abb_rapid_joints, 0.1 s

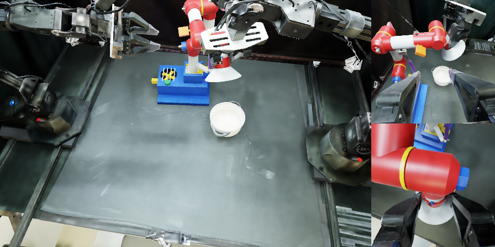R joints -4 -1 -10 -15 86 61, 74 -70 303, 28 21 -94, 43 -90 -8, 41. L joints 7 -35 39 31 16 -34, 84 104 345, 26 -92 -30, -96 -28 2, 48. Camera -426 -59 777, 53 9 -84, 15 -99 -2
T_ROB_R: MoveAbsJ [-4.2,-1.2,-9.5,-14.9,85.8,61.2], vmax, fine, tool0;
T_ROB_R: g_MoveTo 41.2;
T_ROB_L: MoveAbsJ [7.4,-35.2,39.1,31.3,15.6,-33.6], vmax, fine, tool0;
T_ROB_L: g_MoveTo 47.7;

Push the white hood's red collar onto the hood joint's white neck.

T_ROB_R: MoveAbsJ [-3.8,-1.9,-8.9,-14.4,85.7,61.0], vmax, fine, tool0;
T_ROB_R: g_MoveTo 0.0;
